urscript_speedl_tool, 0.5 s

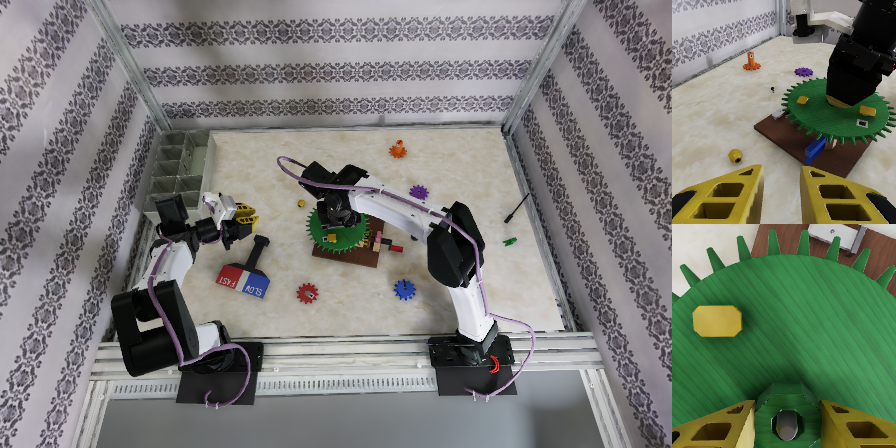R -2 840 492, -4 96 27, 99 0 13, 30. L -209 772 469, 86 20 48, 49 -1 -87, 17. Camera 957, -1 87 50, 100 1 0

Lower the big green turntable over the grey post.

speedl(in_tool([-0.004, -0.001, 0.011, 0.00, 0.00, 0.00]), a=5) # right
rq_move(205) # right
speedl(in_tool([0.000, 0.000, 0.000, 0.00, 0.00, 0.00]), a=5) # left
rq_move(209) # left
